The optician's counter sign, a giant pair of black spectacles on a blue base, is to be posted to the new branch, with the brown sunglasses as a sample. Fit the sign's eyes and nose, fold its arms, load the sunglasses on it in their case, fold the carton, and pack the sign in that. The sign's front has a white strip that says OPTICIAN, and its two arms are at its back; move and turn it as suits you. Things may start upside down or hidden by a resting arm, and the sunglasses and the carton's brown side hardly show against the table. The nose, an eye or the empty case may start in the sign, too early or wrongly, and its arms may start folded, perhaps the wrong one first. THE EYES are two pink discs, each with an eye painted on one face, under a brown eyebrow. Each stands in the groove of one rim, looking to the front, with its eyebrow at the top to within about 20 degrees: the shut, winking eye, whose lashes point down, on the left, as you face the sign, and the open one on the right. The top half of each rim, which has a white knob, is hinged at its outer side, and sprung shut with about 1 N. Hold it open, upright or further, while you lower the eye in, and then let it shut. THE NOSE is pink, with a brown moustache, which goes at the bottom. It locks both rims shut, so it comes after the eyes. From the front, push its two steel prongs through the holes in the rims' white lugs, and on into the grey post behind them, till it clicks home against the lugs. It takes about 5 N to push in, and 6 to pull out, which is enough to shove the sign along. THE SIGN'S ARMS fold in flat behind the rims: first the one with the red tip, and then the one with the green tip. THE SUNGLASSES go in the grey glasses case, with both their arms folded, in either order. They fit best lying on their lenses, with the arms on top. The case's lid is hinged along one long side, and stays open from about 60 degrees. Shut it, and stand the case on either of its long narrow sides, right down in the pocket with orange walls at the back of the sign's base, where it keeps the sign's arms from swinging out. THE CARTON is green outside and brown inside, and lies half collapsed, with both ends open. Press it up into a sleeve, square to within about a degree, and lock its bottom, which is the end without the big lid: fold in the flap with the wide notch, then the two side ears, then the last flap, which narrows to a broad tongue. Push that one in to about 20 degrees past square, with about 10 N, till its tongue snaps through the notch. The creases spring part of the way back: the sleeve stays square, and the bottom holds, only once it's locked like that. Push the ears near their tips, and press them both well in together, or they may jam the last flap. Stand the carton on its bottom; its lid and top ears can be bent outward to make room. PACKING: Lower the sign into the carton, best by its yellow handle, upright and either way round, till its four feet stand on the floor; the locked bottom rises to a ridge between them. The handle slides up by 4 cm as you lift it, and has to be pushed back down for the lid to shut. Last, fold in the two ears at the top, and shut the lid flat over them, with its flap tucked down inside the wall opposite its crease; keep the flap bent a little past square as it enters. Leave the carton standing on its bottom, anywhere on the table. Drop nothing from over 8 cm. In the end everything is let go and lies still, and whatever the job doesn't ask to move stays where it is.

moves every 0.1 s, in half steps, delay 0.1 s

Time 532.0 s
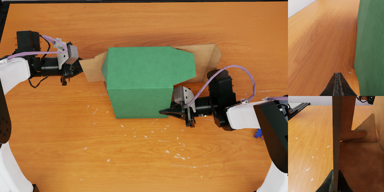C567 R511696318403524499500503600003 L460689355591534522524499403000

R500500504 L496500463
R501500503503504497498 L494494454504498502500
R501500503505504498498 L497492448506498501500
R502500501505502498498 L502492446506498501500
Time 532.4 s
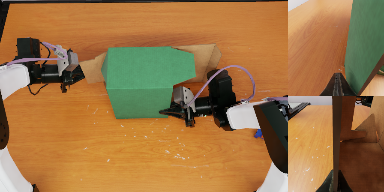C567 R511696318403525499500503600003 L460690349591535521524496403000

R502500501507502499498 L511494450506498501500
R503500499507502499498 L517498451
R504500500507504499498 L526498457505498498500
R504500500509504500498 L534498463506500496500
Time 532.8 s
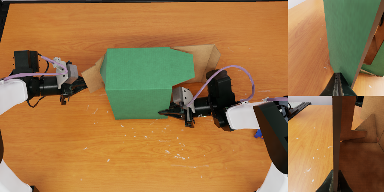C567 R510696317403525498499502600003 L461689339591535524526498403000

R505498502507504499498 L536498472502504495500
R503498508507506499498 L543498473499506493500
R503498512506506501498 L547498473495508491500
R503498512504506500498 L547498468495508491500
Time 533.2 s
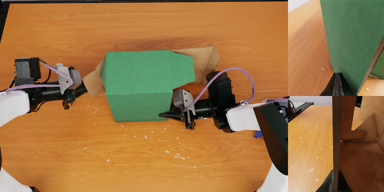C567 R510696316403524497497502600003 L462689337589535528529502404000

R503498512504506500498 L543498471495510491500
R503498512504506500498 L537496477497508492500
R503498512504506500498 L532496481499508493500
R503498512504506500498 L530496482499506493500
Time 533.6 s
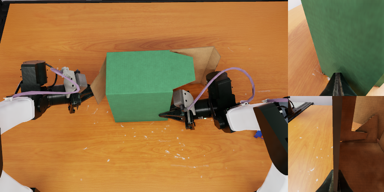C567 R510696316403524497497502600003 L467689334590534526528500404000

R503498512504506500498 L532496481501508494500
R503498512504506500498 L532496481499508493500
R501498512504506500498 L528496482499510493500
R501498512504504500498 L523496482498510495500
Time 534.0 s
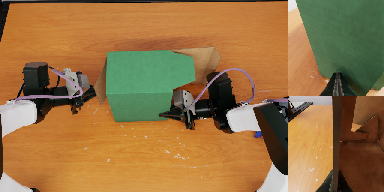C567 R510696316403524498498501600003 L469689333590533528529501404000

R501498512505504498498 L521496483498510495500
R501498512505504498498 L521498483498510495500
R501498512505504498498 L521498483498510495500
R502498510505504498498 L521498481498510495500
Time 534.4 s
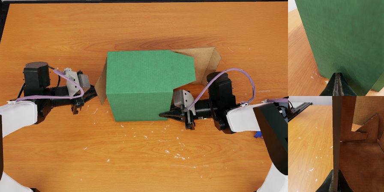C567 R510696316403524498498501600003 L469689333590533528530500405000

R501498512505504498498 L521496481498512495500
R502498510505504498498 L520498480498512495500
R502498510504504500498 L520498480498512495500
R502498510504504500498 L520496480498512495500
R502498510505504498498 L520496480498512495500
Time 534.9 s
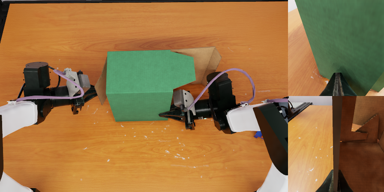C567 R510696316403524498498501600003 L469689333590533528530500405000

R502498510505502498498 L520498480498512495500
R501498512505502498498 L520498480498512495500
R502498510505502498498 L520498480498512495500
R502498510505502498498 L520498480498512495500
R502498510505502498498 L519498482498512495500
R502498510505502498498 L519496482498510495500
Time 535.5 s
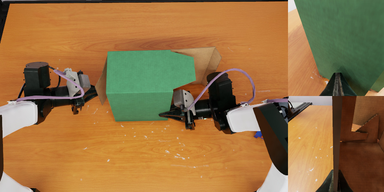C567 R510696316403524498498501600003 L469689333590533528530500405000

R502498510505502498498 L514498484498510495500
R502498510505502498498 L510496487498508495500
R502498510 L510498487498508495500
R500498509 L510498487498508495500
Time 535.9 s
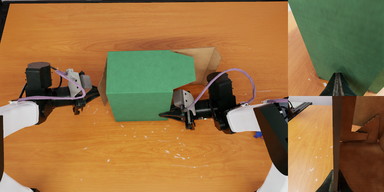C567 R510696316403524498499501600003 L470689333590533527529500404000

R500498509 L510498487498508495500
R500498509 L509498489498508495500
R500498511 L510496487498508495500
R500498509 L509496489498508495500
R500498509 L509496489498508495500
R500498511 L509498489498508495500
R500498509 L509496489498508495500
R500498509 L510498487498508495500
R500498511 L509498489498508495500
R500498511 L514494482498506495500
R500498511 L519492478501506494500
R500498511 L529492474501506494500
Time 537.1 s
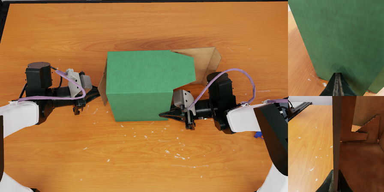C567 R510696316403525498499501600003 L471689332591533527528500404000

R500498509 L535490476501504492500
R500498511 L535488485503502493500
R500498511 L531488494503500493500
R500498511 L525488507507496494500
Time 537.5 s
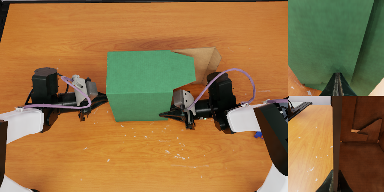C567 R510696316403525498498501600003 L475689327592531523525498403000

R500498509 L523488512507496494500
R497498507 L526488511507498494500
R496498505 L528488510507500494500
R493498501 L529490508507504494500
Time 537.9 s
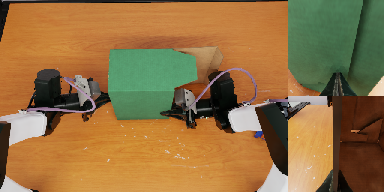C567 R512696317403525500500501600003 L478689328592530526528498404000

R492498499 L530492507507506494500
R490498498 L531492505507506494500
R490498498 L532492507507506494500
R490498498 L530492507507506494500
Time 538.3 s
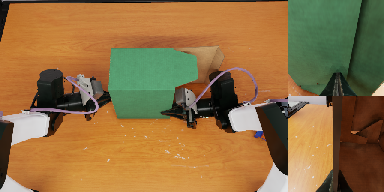C567 R512696317403525501501501600003 L479689328592530527529497404000

R490498498 L530492507506506496500
R489498495 L526492505506508496500
R487498494 L525492502508508497500
R487498494 L523492503506508496500
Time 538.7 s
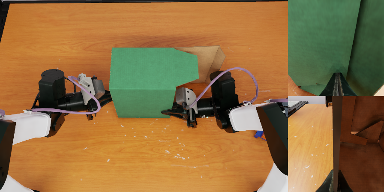C567 R512696318403525502502501600003 L480689329591529528530497405000

R487498494 L523492503506508496500
R487498494 L523492503506508496500
R487498494 L523492503506508496500
R487498494 L523492503506508496500
R487498494 L523492503506508496500
R487498494 L523492503506508496500
R487498494 L523492503506508496500
R487498494 L523492503506508496500
R487498494 L523492503508508497500
R487498494 L523492502508508497500
R487498494 L524492504506508496500
R487498494 L526492505506508496500
R485498494 L530492507506508496500
R484498493 L534492508506508496500
R484498493 L535492509506508496500
R482498492 L537490510508508497500
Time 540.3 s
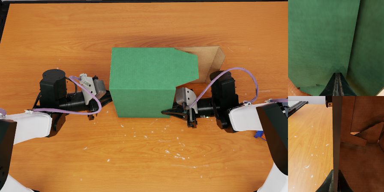C567 R512696318403525502502501600003 L481689329591529528530498405000

R482498492 L528490517508504497500
R480498491 L528490517508504497500
R478498490 L529490517508504497500
R478498490 L530490520508504497500
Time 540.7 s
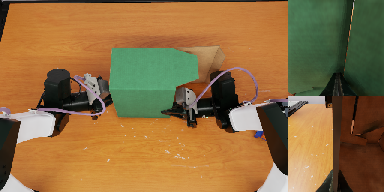C567 R512696318403525502502501600003 L484689329592529526528497404000

R478498490 L529488519508504497500
R478498490 L527488518508504497500
R479498488 L524488515508504497500
R479498488501494503498 L522488514508504497500
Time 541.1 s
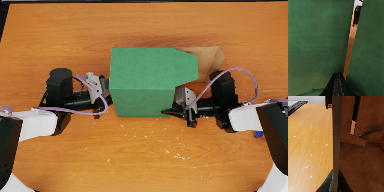C567 R512696318403526502502500600003 L485689330592529526528497404000

R479498488501494503498 L522488514510504498500
R479498488501494503498 L522488514510504498500
R480498487503494503498 L523488512510506498500
R480498487503494503498 L523488512510506498500
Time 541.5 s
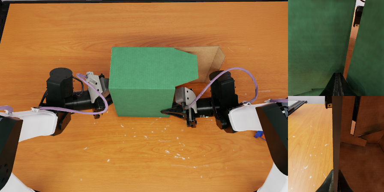C567 R512696318403526503503500600003 L485689330592530527529496404000

R480498487503494503498 L523488512511506496500
R479498484501494503498 L522490510511506496500
R479498484501492503498 L522490510512506497500
R479498484503492503498 L523490508512508499500
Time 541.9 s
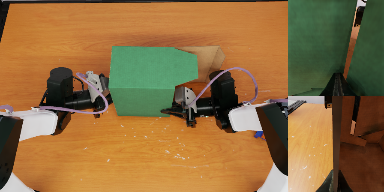C567 R512696319403526503503500600003 L485689330592529527530495405000

R479498484503492503498 L523490508512508499500
R479498484503492503498 L523488508512508499500
R479498484503492503498 L523488508512508499500
R479498484503492503498 L523490508512508499500
R479498484503492503498 L523490508512508499500
R479498484503492503498 L523488508512508499500
R480498485503492503498 L518490508512506499500
R480498485503492503498 L511490509510506498500
R482498486503492503498 L502492510507504499500
R484498486503492503498 L493492512504502500500
R486498487503492503498 L484492512503502499500
R488498488501492503498 L474494515500500500500
R491498490501492503498 L459488514
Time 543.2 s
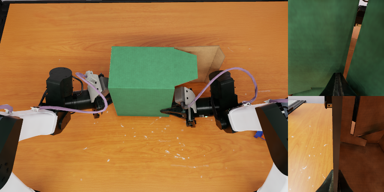C567 R511696319403526503503500600003 L484689330592530526530493405000

R495498491501492503498 L448484519
R495498491501492503498 L433472512508498501500
R496500489501492503498 L422464507510494502500
R496500489500492504498 L416454498513492506500
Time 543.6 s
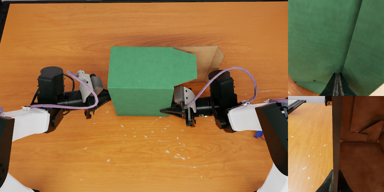C567 R511696319404526503503499600003 L479690330592531526530490405000

R496500489500492504498 L416454493512490507500
R496500489498494504498 L432472492508492508500
R496500489501494503498 L439486489501492507500
R498500490501494503498 L447494492499494506500
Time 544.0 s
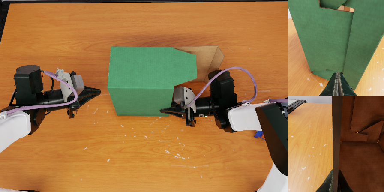C567 R511696319404526503503499600003 L467681328590530532534496406000

R496500489500492504498 L445490495501492507500
R496500489500492504498 L451486498504494506500
R496500489500492504498 L459482504507494505500
R498500490501494503498 L464482506507496503500
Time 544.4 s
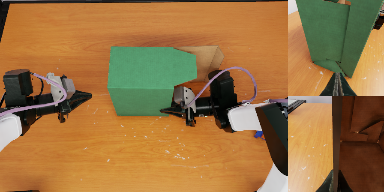C567 R511696319404526503503499600003 L461681325588533533537495407000

R498500490499494502498 L467482510507496503500
R498500490499494502498 L467482510507494503500
R496500489498494504498 L467480511507494503500
R497500488498494504498 L467480511507494503500
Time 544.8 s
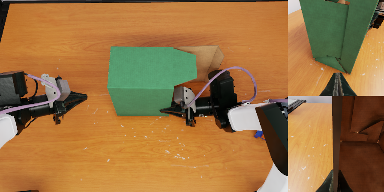C567 R511696319404526503503499600003 L458680324588534534538494408000

R497500488500494504498 L472482514507496503500
R497500488500492504498 L478484514507496503500
R497500488500492504498 L483486514507498503500
R497500488500494504498 L484486517508496501500
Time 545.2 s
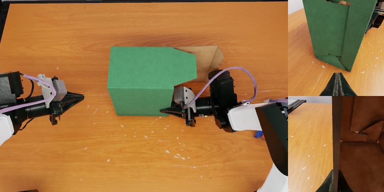C567 R511696319404526503503499600003 L457679324587534534539494408000

R496500489500494504498 L484486517508496501500
R498500490499494502498 L483486519510496502500
R496500489500494504498 L483486519510496502500
R496500489500494504498 L483486519508496501500
R497500488500494504498 L483486519508496501500
R497500488500494504498 L483486519508496501500
R497500488500492504498 L483486519508496501500
R497500488500492504498 L483488519508496501500
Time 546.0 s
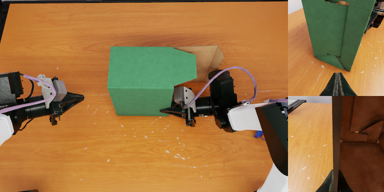C567 R511696319404526503503499600003 L457679323587534534538495408000

R497500488500494504498 L486488516508496501500
R496500489500494504498 L491494511505498502500
R498500490498494504498 L495496507
R496500489500494504498 L495496507
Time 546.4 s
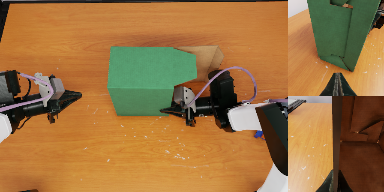C567 R511696319404526503503499600003 L455678325587534536540496408000

R496500489500494504498 L495496507
R496500489500494504498 L495496507
R496500489500494504498 L495496507
R496500489500494504498 L495498507
R498500490501494503498 L496500505
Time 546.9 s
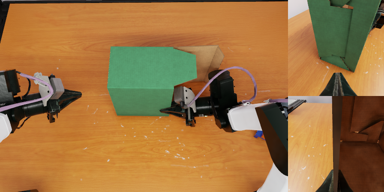C567 R511696319404526503503499600003 L455677325587534537540498408000

R498500490501494503498
R498500490501494503498
R498500490499494502498
R502490496500496500498
R506480501500498496498
R527462508500494480498
R549446513500490465498
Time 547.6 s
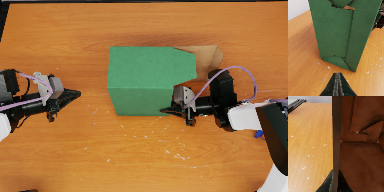C567 R511695319404527503503499600003 L455677326587534537540499408000

R564436513501486452498
R574438502499482447498
R576446481496478444498
R575446470495474441498
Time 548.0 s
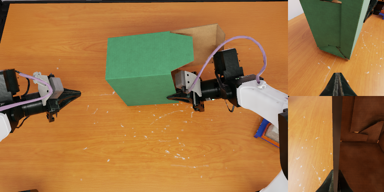C567 R518687327411546502500495600003 L455677326587534537540499408000

R572444466497474442498
R567450462496474444498
R563458462496476446498
R559462465497478446498
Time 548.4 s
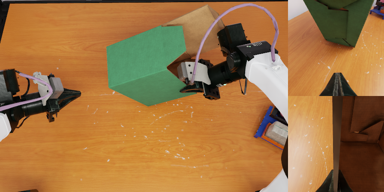C567 R527679328429571496489494599003 L455677326587534537540499408000

R556468468499480447498
R551474468499480447498
R545480467501478448498
R544482469504478447498
